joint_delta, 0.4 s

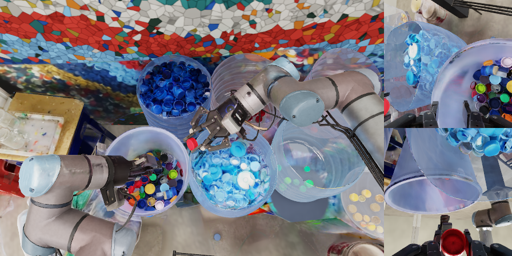R joints 91 -73 84 -70 -32 -124, 514 -10 352, -29 85 -44, -95 -32 1, 34. L joints 61 -90 111 -137 -120 -43, 486 111 306, 10 -62 -78, -10 77 -63, 38. Camera 299 41 1005, 37 -9 -92, -23 -97 0

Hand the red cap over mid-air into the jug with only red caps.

R493491471451415567466 L475524440653584631501
